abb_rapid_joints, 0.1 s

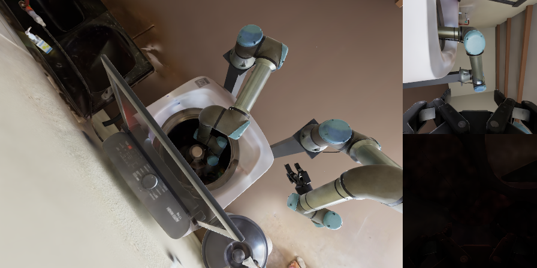R joints 113 6 75 -134 -104 -197, 352 -83 66, -43 -46 -78, 71 -70 2, 87. L joints 115 -58 126 -65 -142 -80, 213 319 666, -21 -98 5, -11 7 99, 88. Camera 607 87 1806, -11 -14 -98, -79 61 0
T_ROB_R: MoveAbsJ [112.7,5.6,74.8,-134.1,-104.4,-196.7], vmax, fine, tool0;
T_ROB_R: g_MoveTo 87.5;
T_ROB_L: MoveAbsJ [115.2,-57.9,126.3,-65.3,-142.4,-79.6], vmax, fine, tool0;
T_ROB_L: g_MoveTo 87.6;

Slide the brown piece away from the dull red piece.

T_ROB_R: MoveAbsJ [112.5,8.0,72.0,-132.2,-104.0,-197.9], vmax, fine, tool0;
T_ROB_R: g_MoveTo 87.6;
